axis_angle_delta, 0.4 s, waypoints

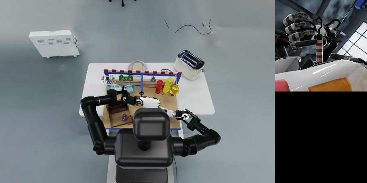R 290 -71 263, -4 67 74, 52 65 -56, 39, tips -45 114 189, -51 180 199, -51 123 149, -71 125 142, -93 128 136. L 308 -74 282, 25 -24 -94, -29 -94 17, 12, tips -1 141 168, 6 179 182, 17 140 131, 32 150 122, 53 158 115. Camera -172 33 1299, 51 1 -86, 3 -100 0

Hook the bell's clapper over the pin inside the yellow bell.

right position: 0.0 0.5 0.6; rotation: 0.48 -0.42 0.77 0.3; gripper: 3.8; thumb: 0.0 0.0 0.0
left position: 0.0 0.0 0.0; gripper: 0.0; index: 0.0 0.0 0.0; little: 0.0 0.0 0.0
